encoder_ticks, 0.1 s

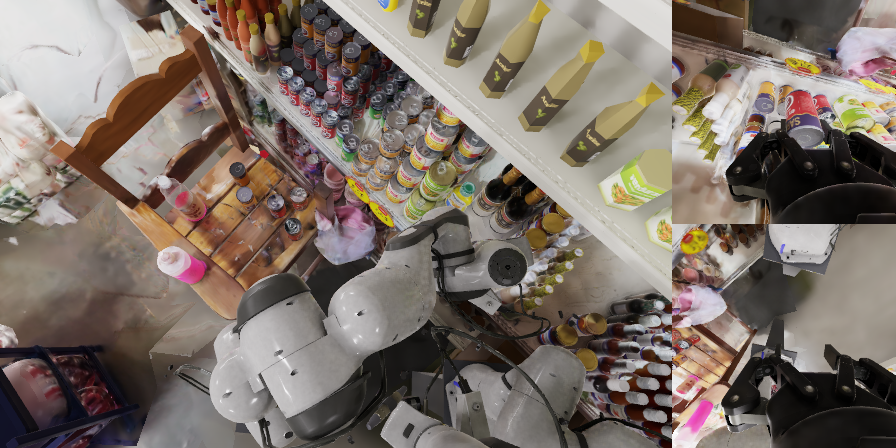R joints 60 -72 31 -158 32 92 -32, -69 -22 456, -2 9 -100, -98 -21 0, 72. L joints -55 7 -1 -130 23 153 -48, 343 -215 316, 31 -15 -94, 48 88 1, 56. Camera 72 133 1335, 30 2 -95, 8 -100 0
2729,1224,2401,253,2411,3100,1684,72,1419,2126,2031,566,2305,3790,1502,56

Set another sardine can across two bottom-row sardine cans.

2729,1224,2401,253,2411,3100,1684,71,1422,2209,2015,662,2285,3787,1566,16
